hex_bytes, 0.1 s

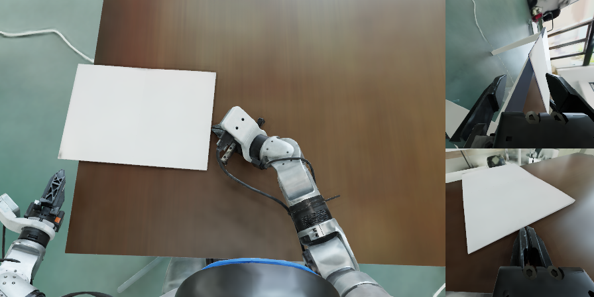R -14 705 249, -74 48 48, 55 1 84, 0. L -319 708 139, 13 38 92, 40 -86 30, 61. Camera 713, 0 96 29, 100 0 0

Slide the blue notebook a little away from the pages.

8008008007FA8047FDFFF80080080080080080045C
